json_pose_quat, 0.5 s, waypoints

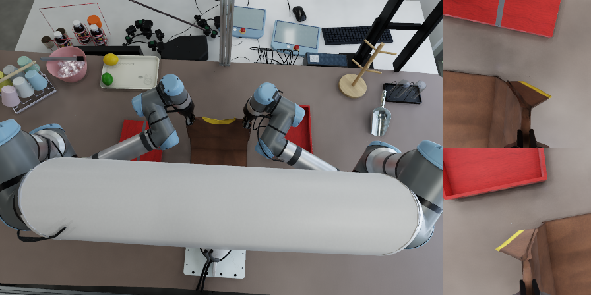R 503 -101 228, 13 16 -98, -98 19 -10, 11. L 505 134 227, 12 -16 -98, 98 16 9, 10. Camera -140 -2 1443, 39 0 -92, 4 -100 2
{"right": {"position": [0.503, -0.101, 0.228], "rotation": [0.100, -0.636, 0.765, 0.020], "gripper": 0.011}, "left": {"position": [0.505, 0.134, 0.227], "rotation": [0.098, 0.649, 0.755, -0.022], "gripper": 0.010}}

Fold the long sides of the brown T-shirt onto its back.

{"right": {"position": [0.510, -0.100, 0.221], "rotation": [0.096, -0.630, 0.770, 0.014], "gripper": 0.000}, "left": {"position": [0.513, 0.133, 0.221], "rotation": [0.098, 0.647, 0.756, -0.021], "gripper": 0.000}}
